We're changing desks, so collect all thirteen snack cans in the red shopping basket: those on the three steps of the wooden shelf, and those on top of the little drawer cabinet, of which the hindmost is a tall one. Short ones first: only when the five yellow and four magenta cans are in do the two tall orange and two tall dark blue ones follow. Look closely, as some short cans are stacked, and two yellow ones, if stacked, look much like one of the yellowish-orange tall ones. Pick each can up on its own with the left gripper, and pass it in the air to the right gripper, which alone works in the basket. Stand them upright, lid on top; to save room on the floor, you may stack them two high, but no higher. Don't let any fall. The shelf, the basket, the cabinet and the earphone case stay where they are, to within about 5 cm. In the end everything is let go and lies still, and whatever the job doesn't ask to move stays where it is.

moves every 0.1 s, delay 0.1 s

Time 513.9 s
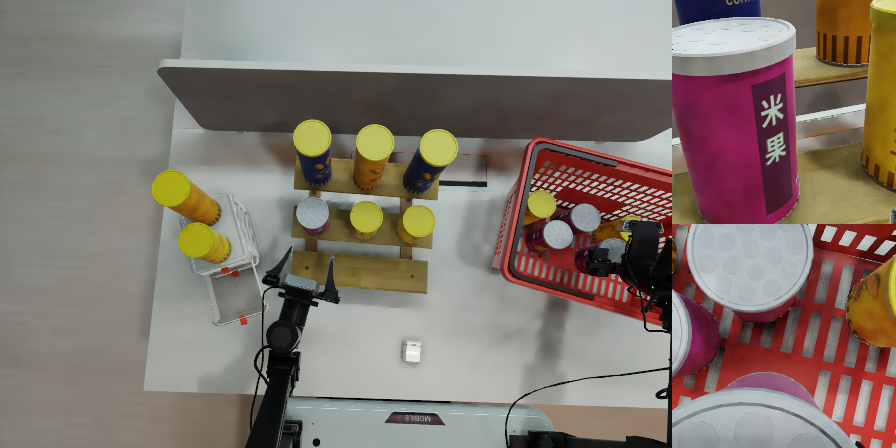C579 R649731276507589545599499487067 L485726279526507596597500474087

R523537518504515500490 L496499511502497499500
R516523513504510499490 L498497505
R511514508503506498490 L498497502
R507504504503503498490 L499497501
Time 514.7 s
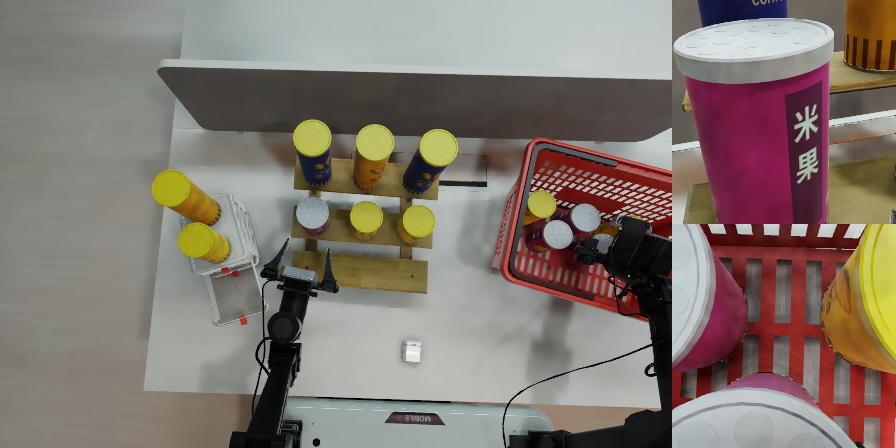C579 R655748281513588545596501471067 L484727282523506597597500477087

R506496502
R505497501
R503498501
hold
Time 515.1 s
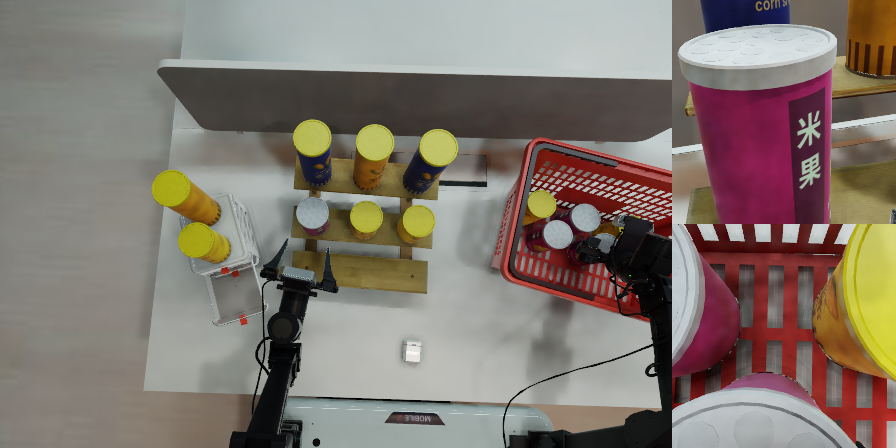C579 R657747281514588546595500470067 L484726282522505597597500478087

hold
hold
R500501500 L501502504
R500504500 L502502509
R500507500 L504504521
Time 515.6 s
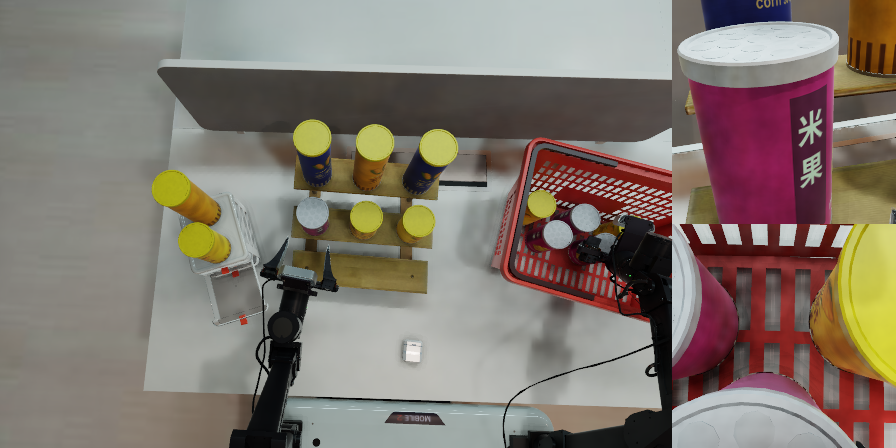C579 R657747282515587547595500470067 L484727284522506597598500478087

R500511499 L507505530
R500510499 L508508534
R499509499 L508508534
R499505499 L506505524
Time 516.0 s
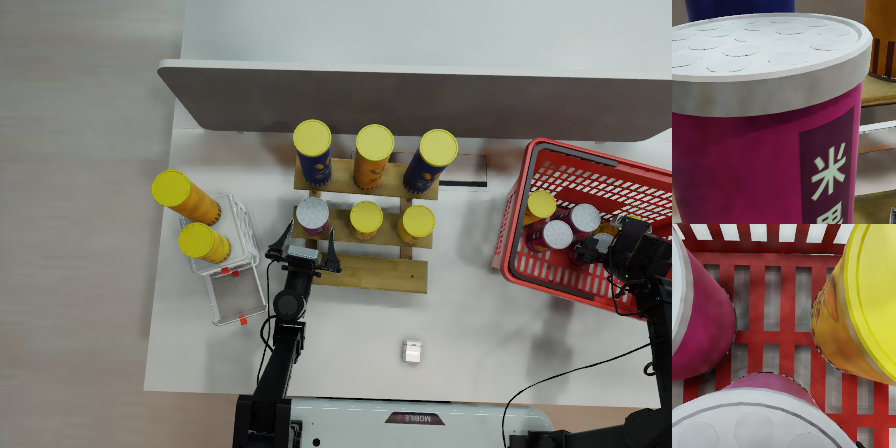C579 R657750281515587547595500470067 L486730296522506597598500478087

R500503499 L504502515
R500503499 L503500507
R499503499 L501500503
R499503499
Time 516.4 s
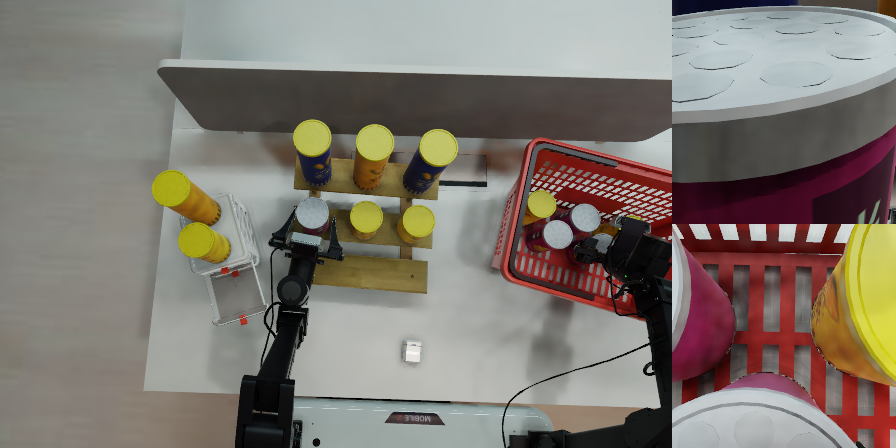C579 R657750281515587547595500470067 L487731300522506597598500478087

R500502499
hold
hold
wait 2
R500500500500500500522 L501500500500500500460
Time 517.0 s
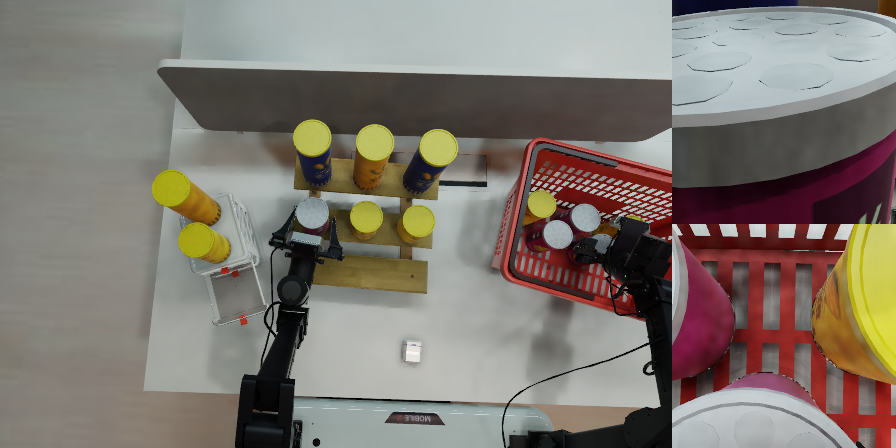C579 R657750281515587546595500470067 L487731300522506597598500478087

R500500500500500500522 L501500500500500500460
R500500500500500500518 L501500500500500500460
L500500500500500500460
L500500500500500500460
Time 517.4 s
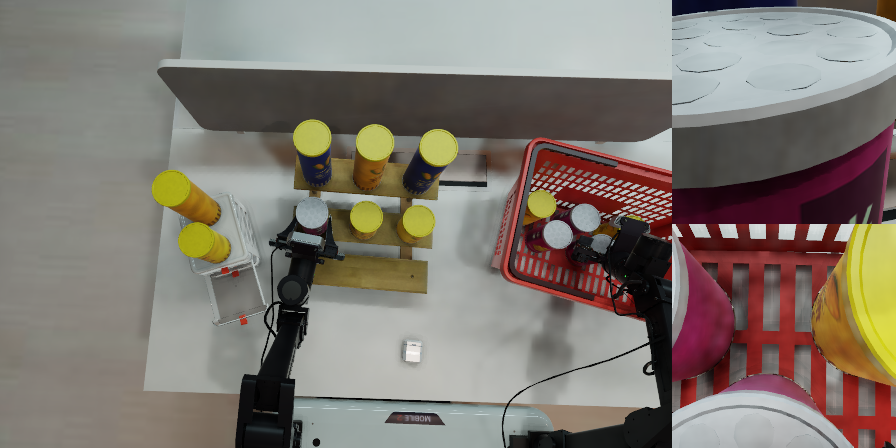C579 R657750281515587547595500470087 L487731300522506597598500478066

L500500500500500500460
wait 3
R499495498 L500496499
R499490497 L500492498
R497477494500498500500 L502489494500502500490
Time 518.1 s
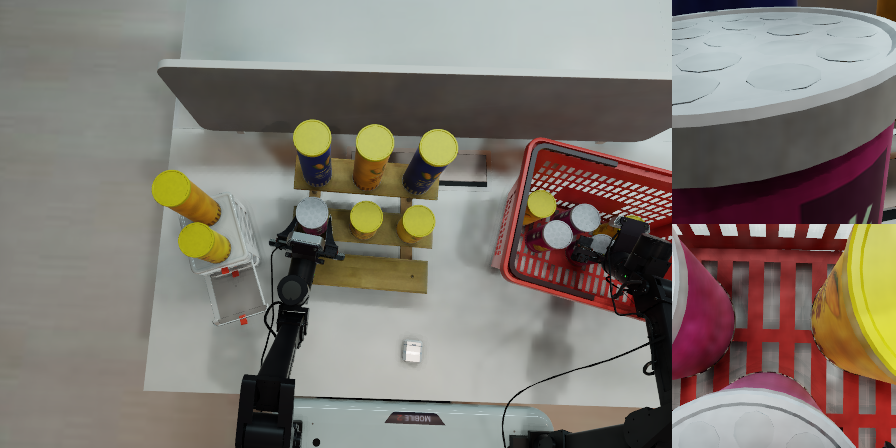C579 R657750281515588546595500470087 L487731300522506597598500478066

R496464493501496500500 L504484491501503500490
R492453490501493501500 L510484481500507500490
R489450486501491502500 L516486473500511500490
R479444480501486504500 L525488462500516500490
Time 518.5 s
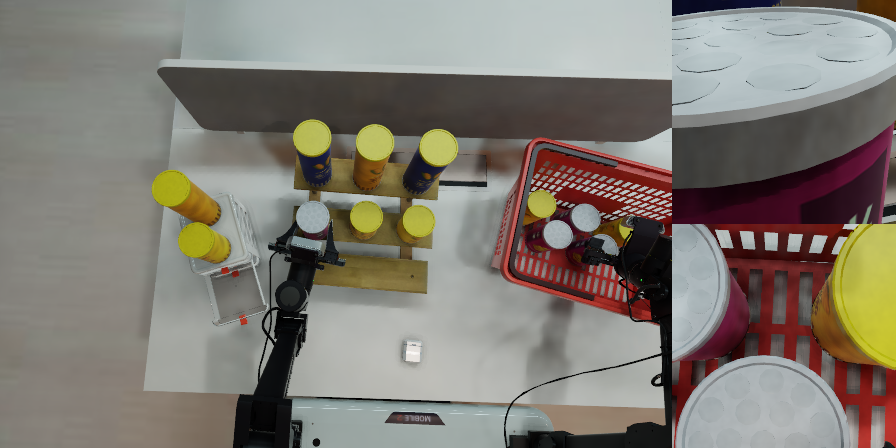C579 R655734278512587548597501475087 L490725294528507596596499472066

R471439477501481505500 L530488456500519500490
R458442474500476506500 L535488451500523500490
R451448471500473506500 L538488449501524500490
R444458466499470505500 L540491447501525501490
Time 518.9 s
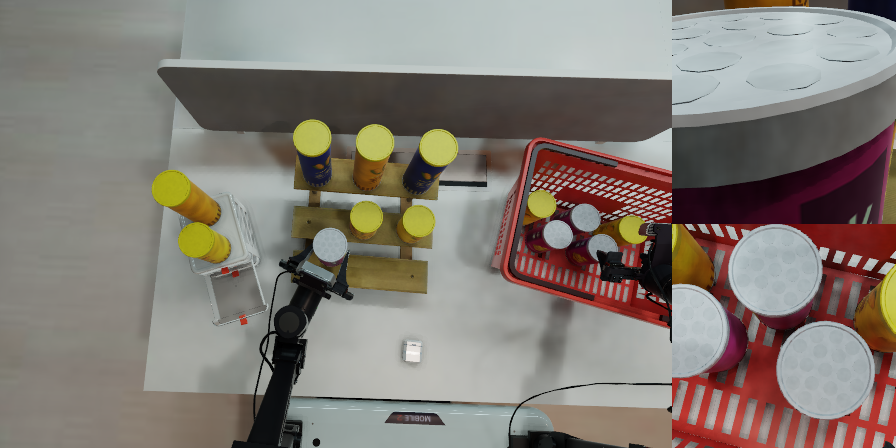C579 R643711270494586551600507501087 L502721276552506585586498448066

R440463463500468504500 L541491447501525501490
R439471460500465503500 L540492448501525501490
R439477458500464502500 L540493448501525500490
R439484457501463501500 L541494447502525500490
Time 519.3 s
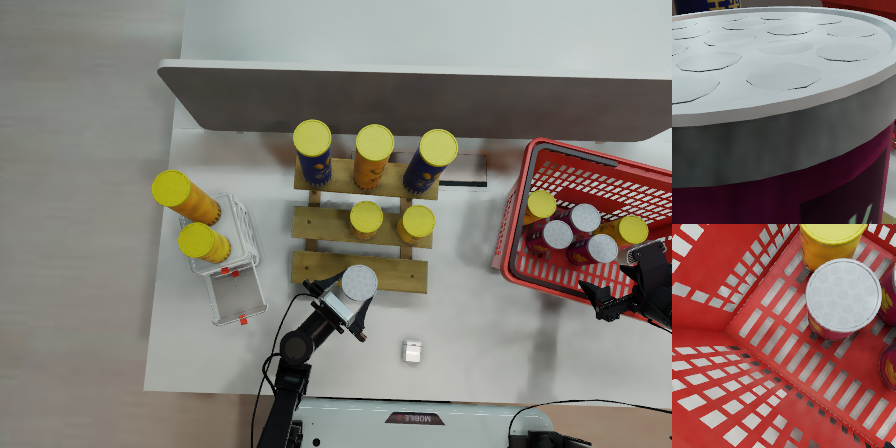C579 R621699257471585544591510541087 L517717257576505565565498424066

R440488458501463500500 L541493447502526500490
R443492459502464500500 L540493449502526501490
R444494459502464501500 L540493449503526501490
R444495459503464502500 L541492454502525501490
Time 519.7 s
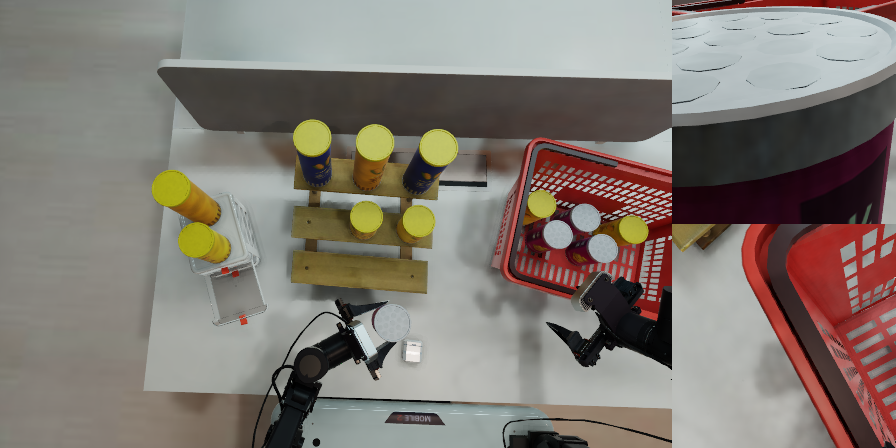C579 R599695243455584530563507577087 L533715237593504537537499407066

R443497459503464503500 L542489459502524500490
R441499462503464504500 L541489471500520501490
R439500465503465505500 L541491479499518501490
R440503471503470505500 L535494488499512501490
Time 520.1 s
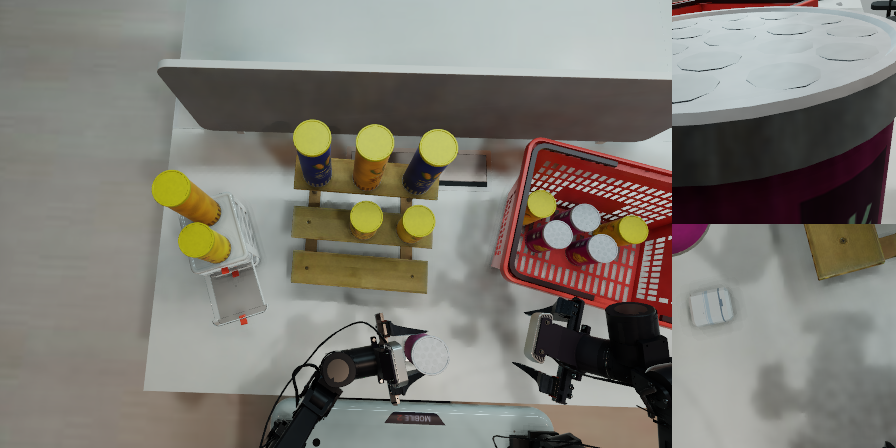C579 R579694231445583513528504596087 L547711226599504513513499401066

R442505477503475505500 L530496492499508501490
R450508486502484504500 L520498497500504500490
R456509491500492504500 L513499500
R470507496499497503500 L506498501
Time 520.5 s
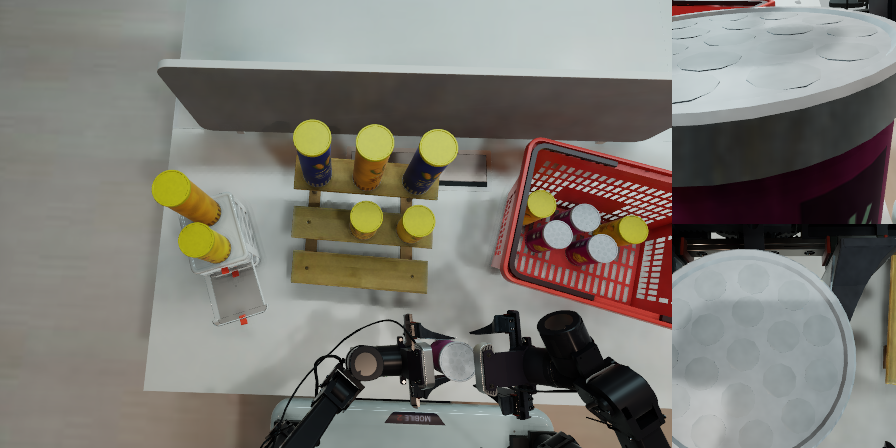C579 R559697223440580499499500600087 L557711223600506503503497400066

R480505499 L502495501
R491503500 L500495500
R496502499 L500496500
L500496500
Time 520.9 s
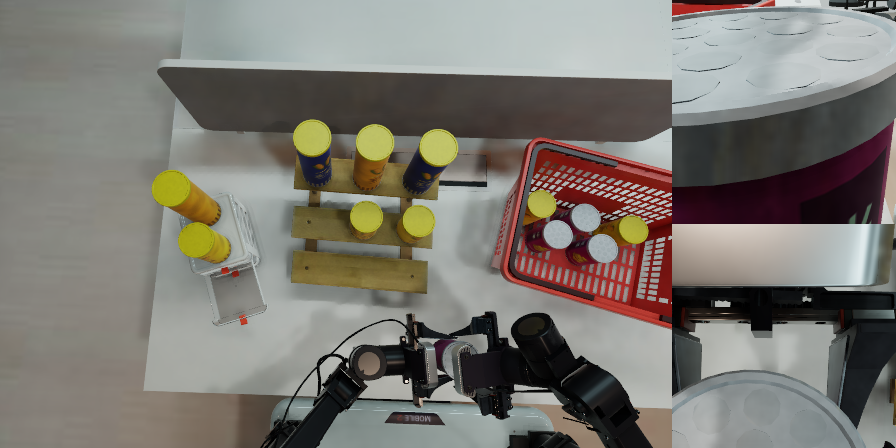C579 R553699223439579498497500600087 L558711223600506503503498400066

L500496500
L500497500
L500497500
hold
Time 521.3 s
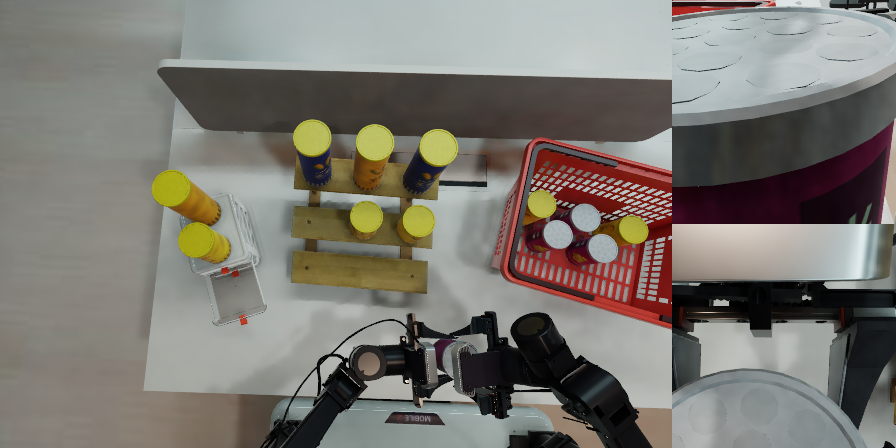C579 R553699223439579498498501600087 L558711223600505503503498400066

hold
hold
hold
R499500500500500500460
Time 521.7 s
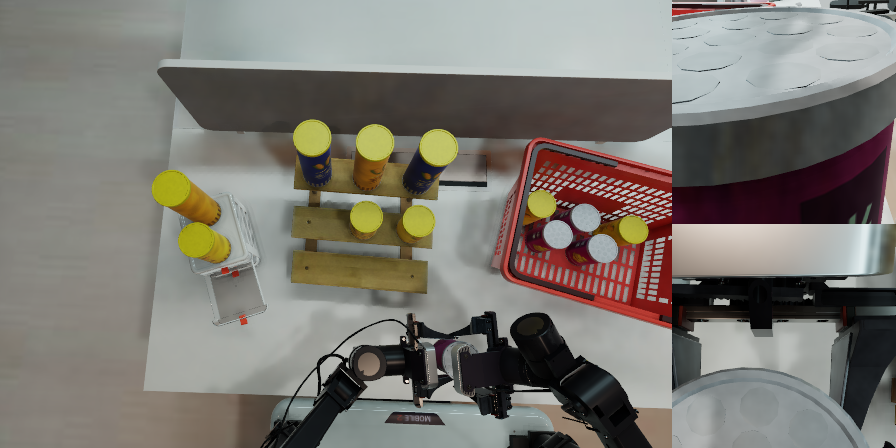C579 R552699222439579498498501600087 L558710223600505503503498400066

R499499500500500500460
R499500500500500500460
R500500500500500500460
R500500500500500500460
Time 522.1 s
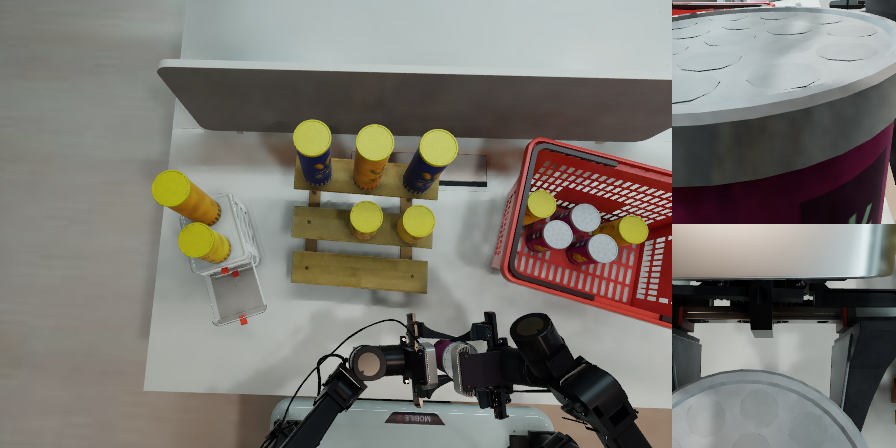C579 R552699222439579498498501600066 L558710223600505503503499400066

R500500500500500500460
hold
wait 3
L500500500500500501522
L500500500500500501522
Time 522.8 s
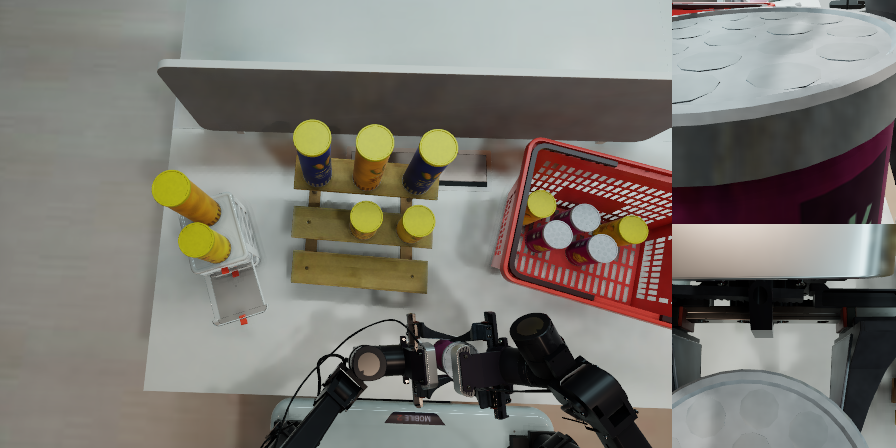C579 R552699222439579498498501600066 L558710223600505503503498400068

L500501500500500500519
L500506499
L500505499
L500504500
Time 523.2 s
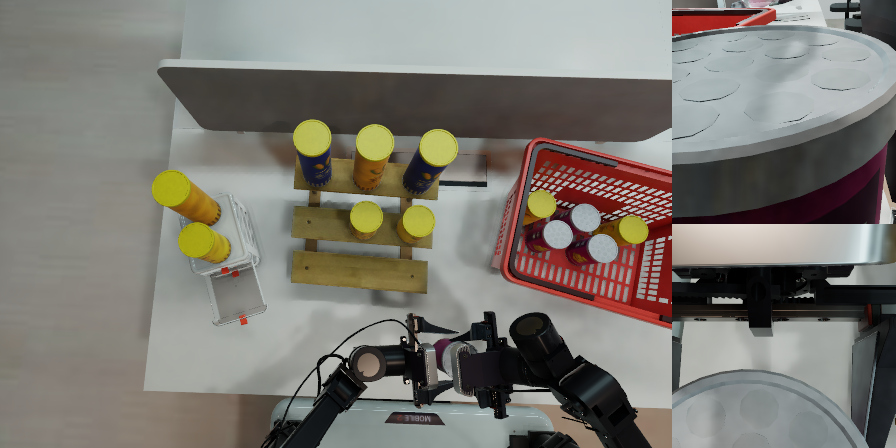C579 R552699222439579498498501600066 L558709223600504503503499400087

L500503500
L500502500
hold
R505497500 L496501500
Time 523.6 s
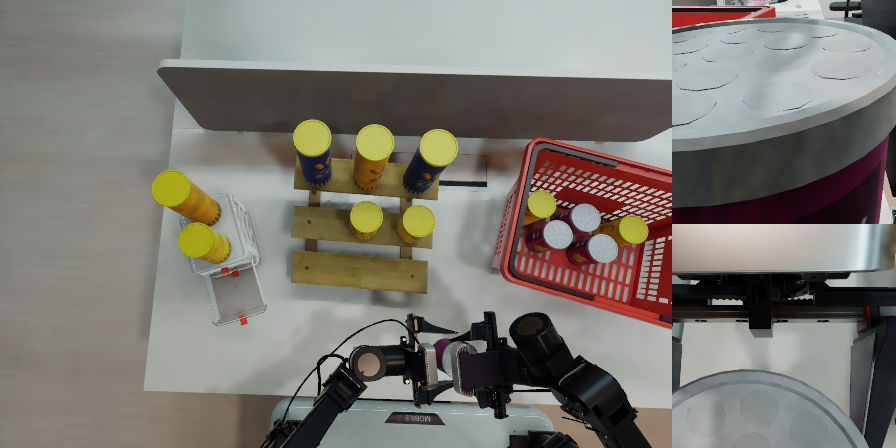C579 R552699222439579498498501600066 L558710223600505503503499400087

R509494501 L493501500
R521488504499504499490 L483499500
R529483506499507499490 L475497499
R541479514498516498490 L468498500500499500500
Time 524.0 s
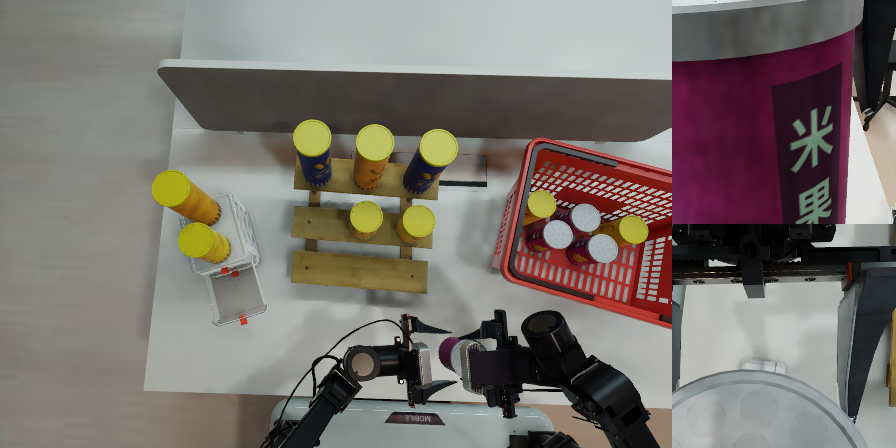C579 R559696225440580501504502600066 L553710223600505504504498400087

R548476521498524498490 L464499502500497500500
R551474535501529499490 L461503510501492500500
R550475545503532500490 L460505517501487499500
R547480554504531501490 L462508530501480499500
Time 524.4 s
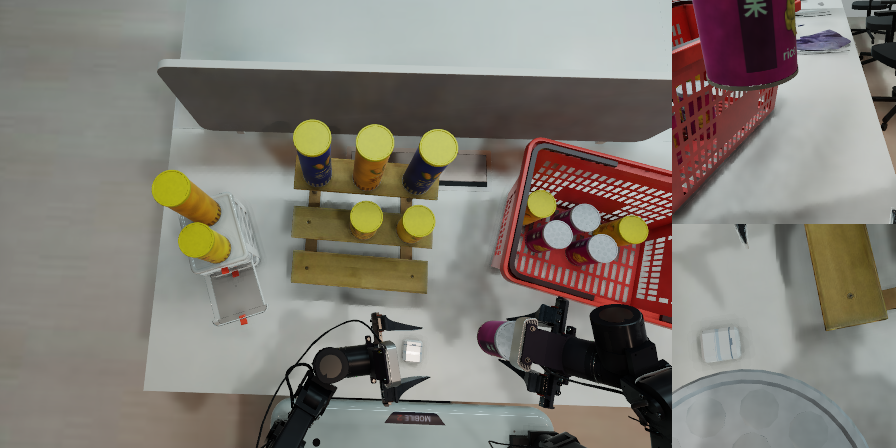C579 R577685237444580523537499593066 L538711227599505515515499401087

R546484559504531501490 L464508539501476499500
R544491562504529502490 L466509547501472500500
R543496565505528502490 L468509549501471500500
R541506565504526501490 L470510551501471500500
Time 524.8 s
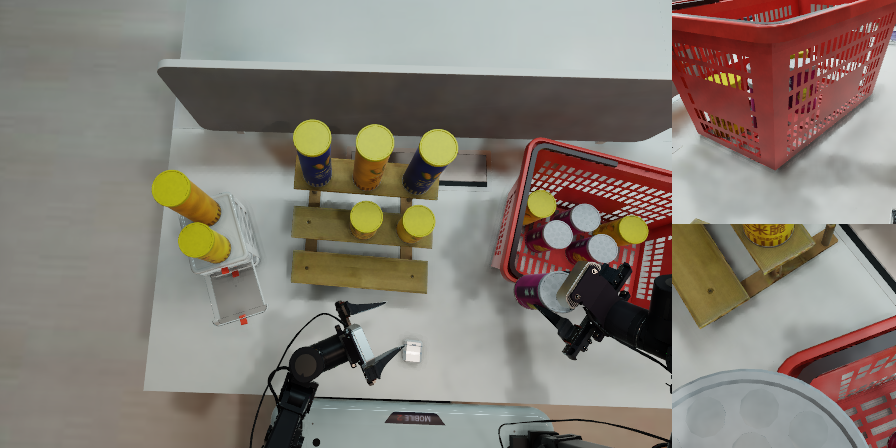C579 R594682260455577546569497573066 L525716243588506546546499411087

R540513564502525500490 L471509551501471499500
R537525562500524500490 L471509552501470499500
R536533560499523499490 L471508552501470499500
R533539558499521499490 L473505549502473499500
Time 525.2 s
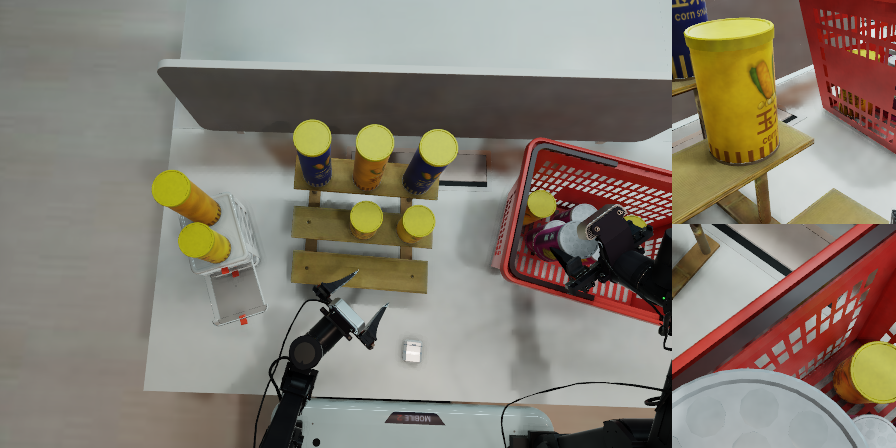C579 R606690280468578555585498552066 L517722260569507572572499431087

R531543556499521500490 L476503546503476499500
R528542551500519500490 L483501538503482499500
R526541547501518500490 L489500531503486498500
R521535537501514500490 L497499521502492498500
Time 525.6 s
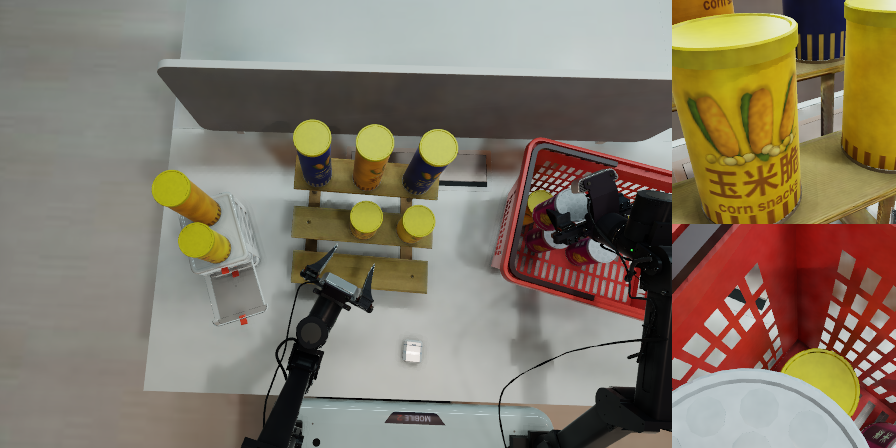C579 R616708299481580557595500531066 L509726276547508588588500453087

R517528529502512500490 L501497514502497499500
R511516517503507499490 L501495507
R508508510503504499490 L500495503
R506501506503502499490 L499495501
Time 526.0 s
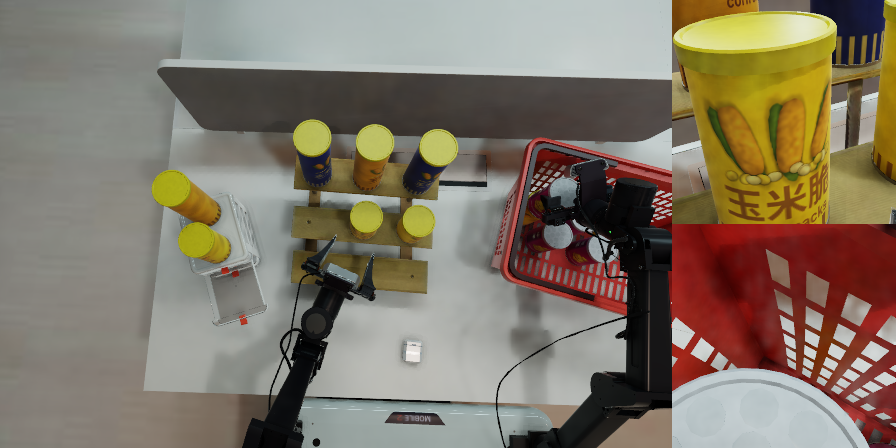C579 R620721307487581557598501520066 L509726281543507590590500457087

R505496504503502499490 L499495501
R504494503503502499490 L499496501
R504493502502502498490 L499496501
R504492502502501498490 L500497501
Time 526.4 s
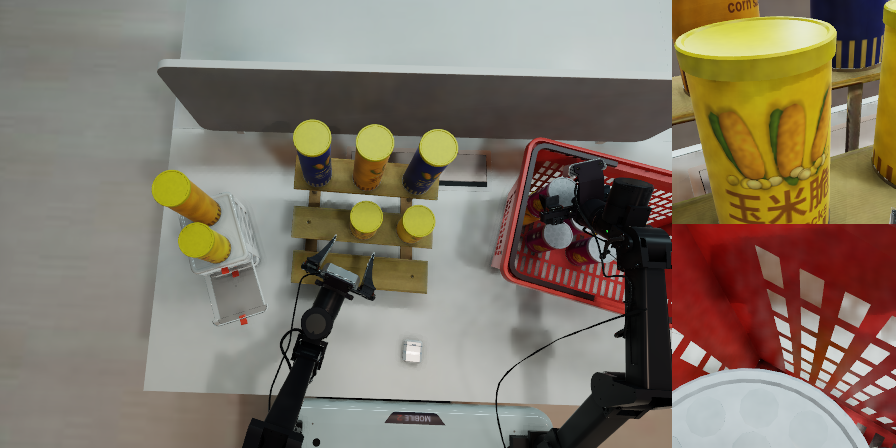C579 R621722308487581558598501519066 L509726281543506590590500457087

R505492502502501498490
R503496501
R502498500
hold
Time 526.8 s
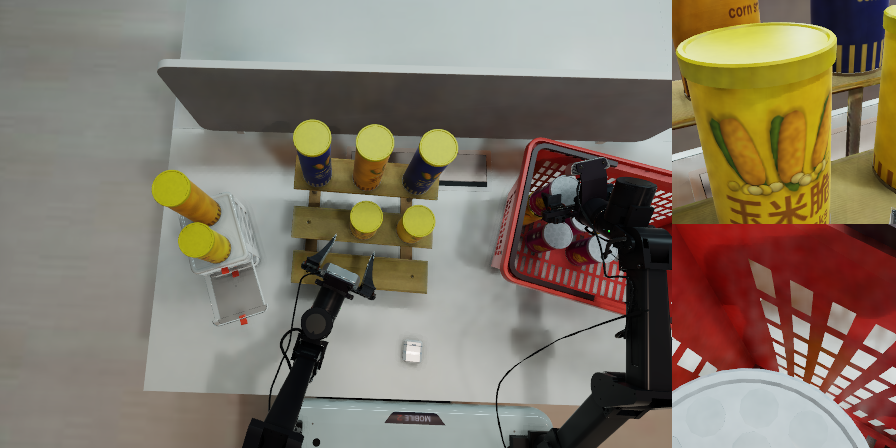C579 R621720308489580559598500519066 L509725281543506590590500457087

hold
hold
R500501500 L501501504
R500503500 L503502508
R500507500 L508506519
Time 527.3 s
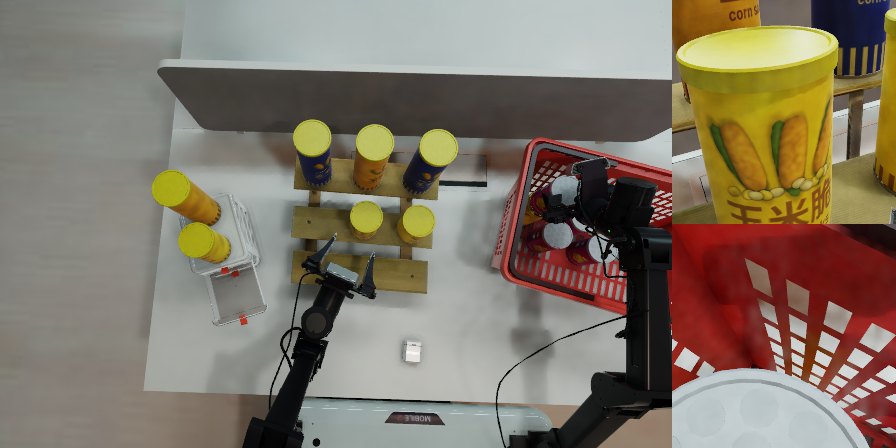C579 R622721308489580559598500518066 L510725282543505590590500457087

R500508501 L513508527
R500505502 L515509530
R500504502 L515509530
R500504501 L511507522
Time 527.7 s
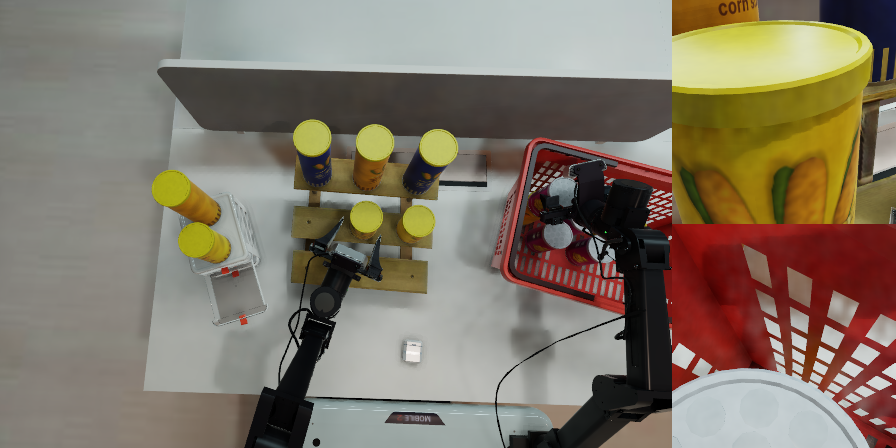C579 R622723308489580559598499518066 L515728294543505590590500457087

R500503500 L508505514
R500503500 L505503506
R500503500 L503503501
R500503500 L502504499
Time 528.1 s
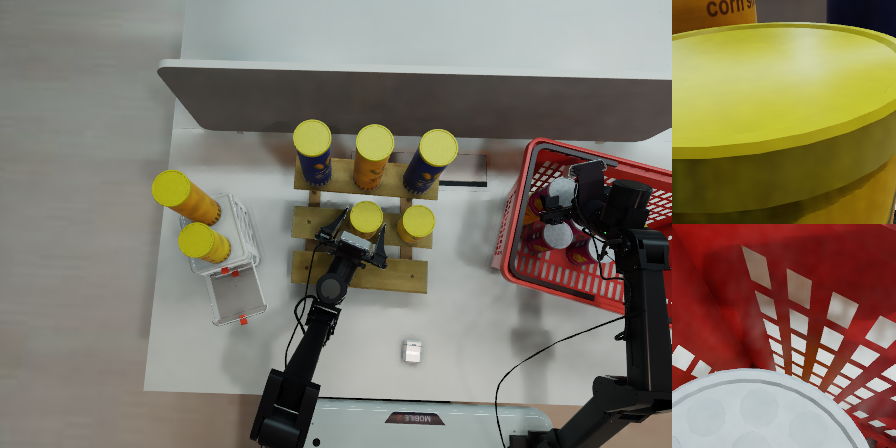C579 R622723308489580560598499518066 L516729298543505590590500457087

R500503500 L501503499
R500503500 L501503500
R500503500 L501503499
R500503500 L501503499
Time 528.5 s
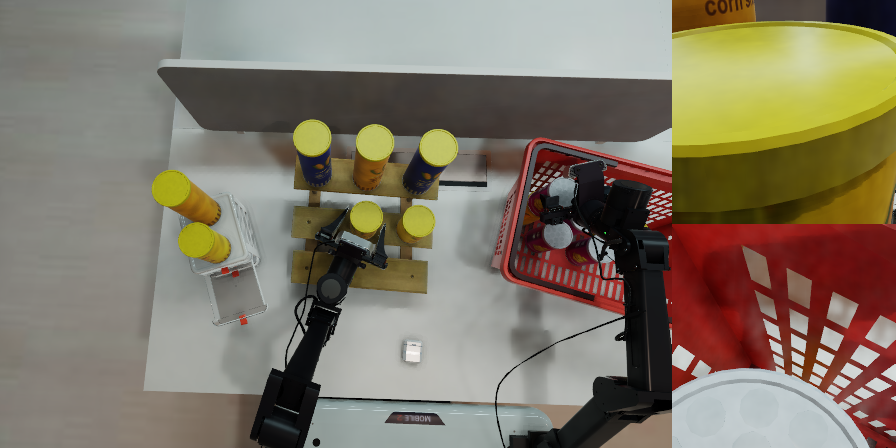C579 R622723308489579560598499518066 L517729298543505590590500457087

R500502500 L501502500
R500502500
R500502500
hold
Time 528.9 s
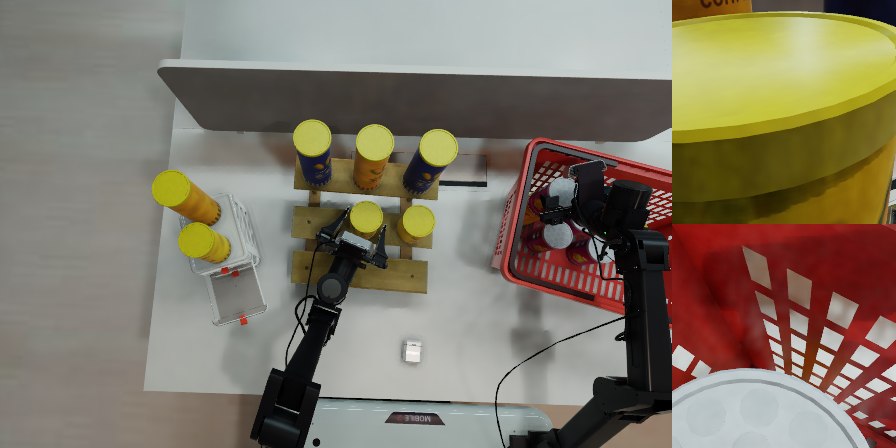C579 R622723308489579560598499518066 L517730297543506590590500457087

hold
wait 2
R500501500500500500523 L500500500500500499460
R500501500500500500523 L500500500500500499460
R500501500500500500518 L500499500500500500460
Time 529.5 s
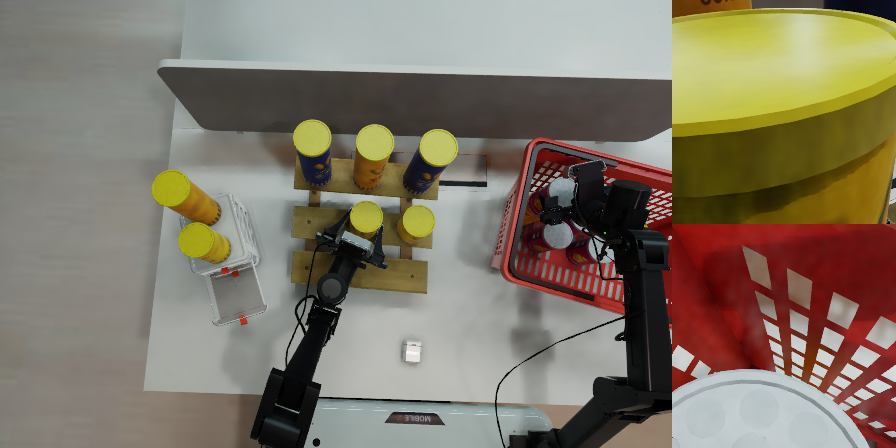C579 R622724308489580560598499519077 L517730297543506590590500457070

R500498500 L500499500500500500460
R500497500 L500499500500500500460
R500497500 L500499500500500500460
R500497500
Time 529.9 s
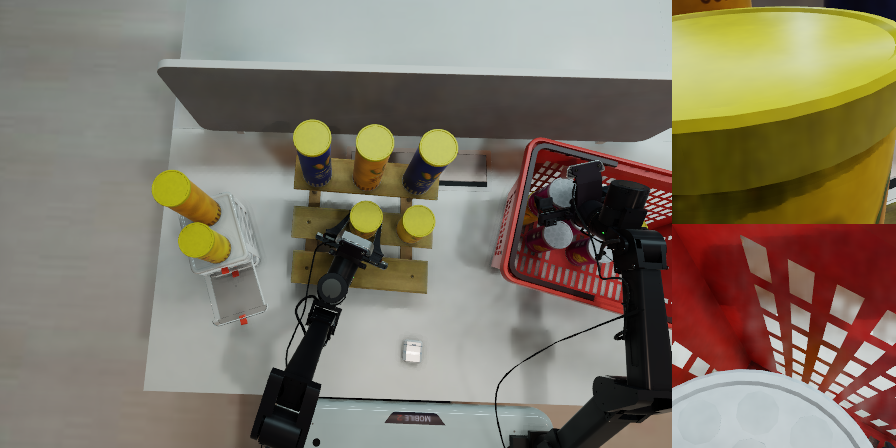C579 R622724308489580559598499519087 L517730297543506590590500457066

R500497500
R500497500
R500493498 L499495499
R501488496 L499491498
R502480488499499500500 L501487492501502500490
R504475480498498500500 L503483487502504499490
R503471466497494499500 L508483475501509500490
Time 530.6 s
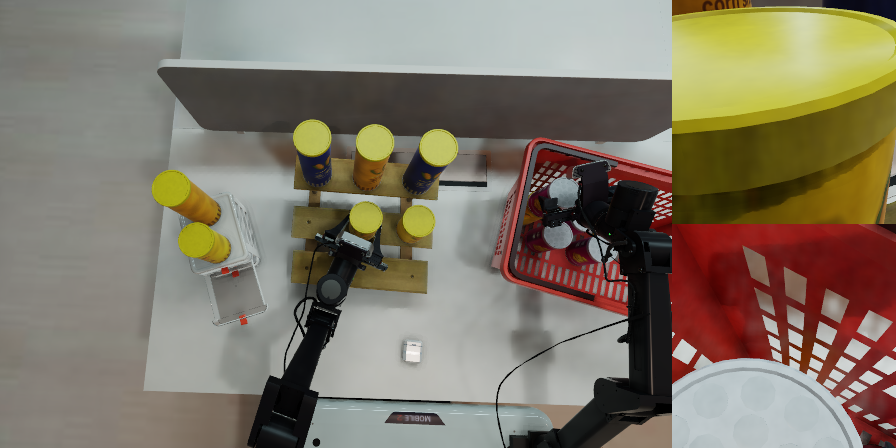C579 R623718305490580559598499519087 L516727295543507590590500456066

R501470456496490499500 L514484464500514500490
R490471444495483499500 L520485450501519500490
R480475438493479498500 L523486441501523500490
R468480435493474498500 L525488435501526500490
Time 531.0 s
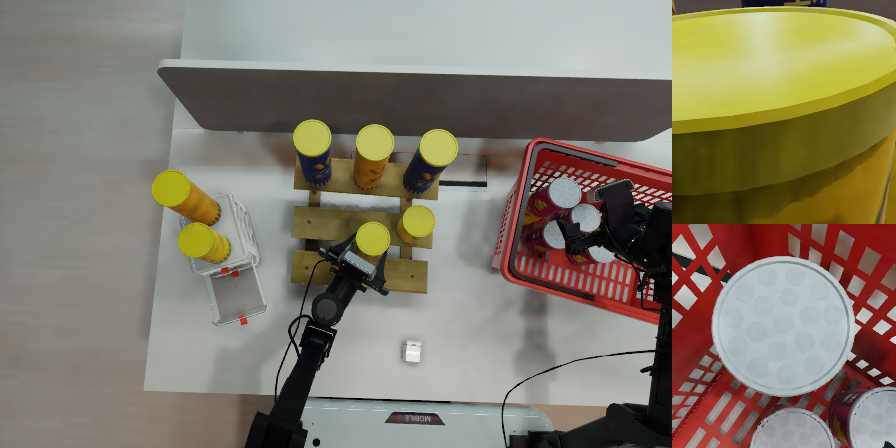C579 R622706289484582556595497531087 L521722281558507581581498442066

R460484434494471498500 L525488433502527500490
R455489435494468499500 L526490432502527500490
R454492436495467499500 L526490432503527500490
R452495437496466499500 L527491433503528500490
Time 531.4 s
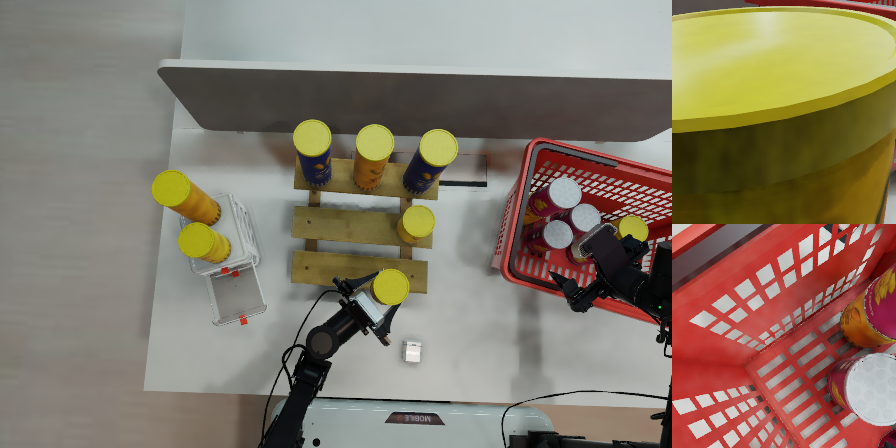C579 R608698266469585543578497563087 L530717256581506558558498419066

R450497438496466500500 L527492434503529500490
R448499439497465501500 L528492441503527500490
R448500439497465502500 L529492448503525500490
R445501444497466503500 L531492464501521500490
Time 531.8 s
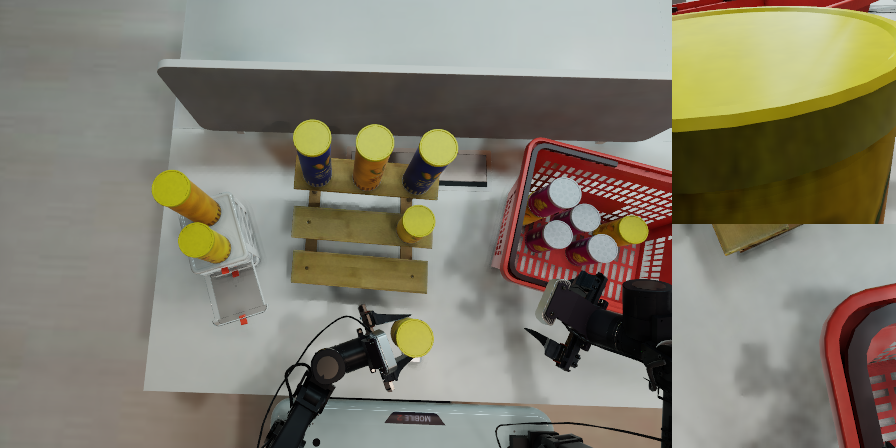C579 R587695241454586522539497592087 L542714230597504524524500403066

R442503448497467504500 L533490475500518500490
R443506459497473504500 L533492487500513501490
R446507469497479503500 L533495492499510501490
R453509483497488503500 L524498496500505500490
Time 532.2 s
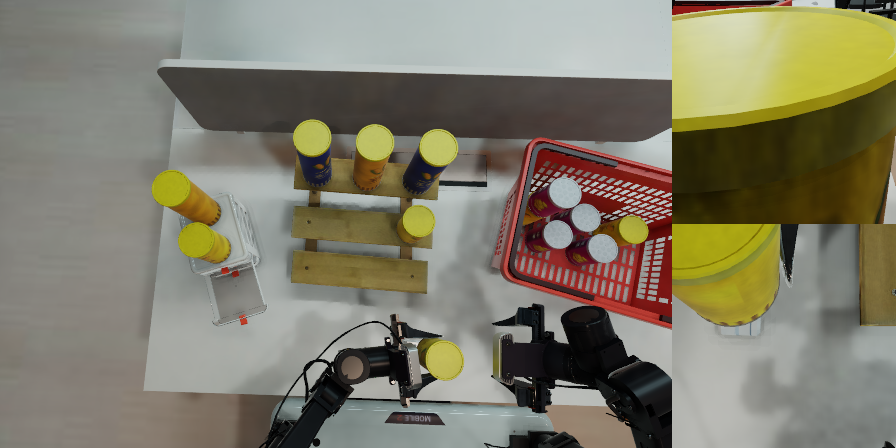C579 R568696226447584504506498600087 L553711223600505506506499400066

R458513490496495502500 L516499499
R470511496497499501500 L508498501
R480509498 L504496502
R491506500 L501496501
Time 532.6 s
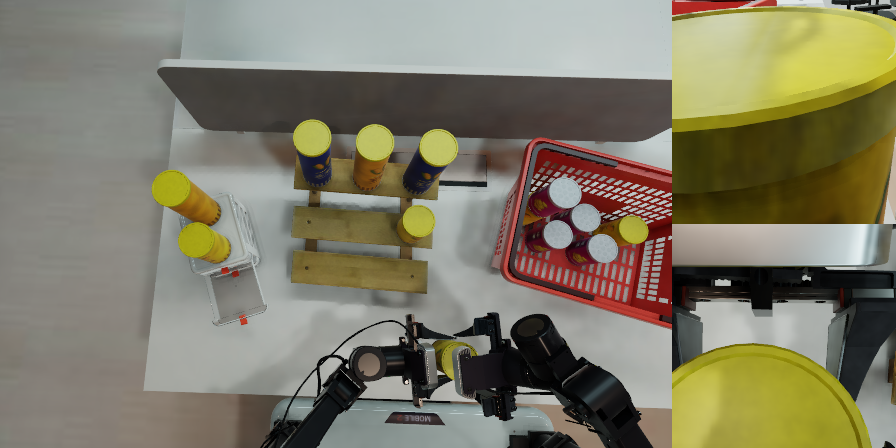C579 R553699223444583499497499600087 L558712223600506504504498400066

R496505499 L501496501
R498504499 L501496501
R499504499 L501496501
R499504499 L501497500
